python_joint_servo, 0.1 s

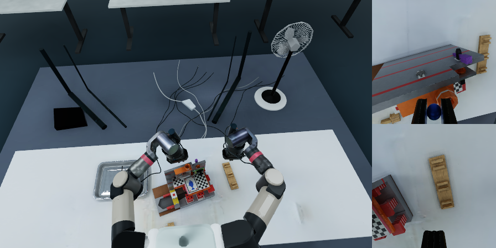R joints -84 -65 53 -70 -84 90 -60, 463 -307 237, -1 0 -100, -8 -100 0, 0. L joints -94 32 -43 -68 74 92 32, 460 -7 274, 4 -27 -96, 8 -96 27, 15. Camera -96 -14 1426, 57 -3 -82, -8 -100 -2
right.servo_j([-1.470, -1.134, 0.921, -1.217, -1.459, 1.577, -1.049])
right.gripper.move(0.000)
left.servo_j([-1.642, 0.555, -0.756, -1.194, 1.287, 1.599, 0.560])
left.gripper.move(0.015)

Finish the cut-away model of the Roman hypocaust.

left.servo_j([-1.691, 0.492, -0.824, -1.198, 1.330, 1.600, 0.556])
left.gripper.move(0.000)
